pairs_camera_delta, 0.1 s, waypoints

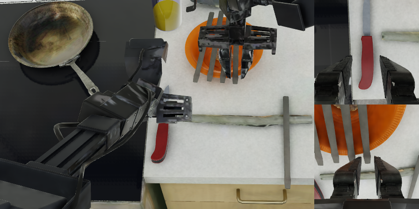R 162 -65 971, 13 61 78, 97 8 -21, 20. L 2 25 919, 15 11 98, 99 1 -15, 41. Camera 854, -13 -53 -84

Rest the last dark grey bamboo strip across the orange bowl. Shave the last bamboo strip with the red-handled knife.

R: position x=-1 y=-4 z=-11 rotation rx=+0.7 ry=-0.1 rz=+0.1 grip=-1 | L: position x=+0 y=+0 z=+0 rotation rx=+0.0 ry=+0.2 rz=+0.2 grip=-1
